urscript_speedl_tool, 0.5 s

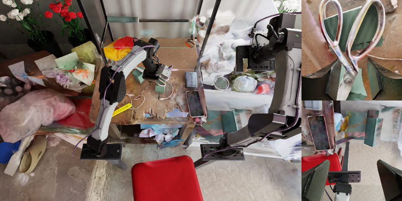R 399 555 442, 1 89 46, 100 -1 0, 87. L -4 777 571, 37 92 -9, -40 7 -91, 46. Camera 855, -2 88 48, 100 2 0

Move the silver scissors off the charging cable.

speedl(in_tool([0.000, 0.000, 0.000, 0.00, 0.00, 0.00]), a=5) # right
rq_move(0) # right
speedl(in_tool([0.000, -0.001, 0.001, 0.00, -0.01, 0.00]), a=5) # left
rq_move(122) # left
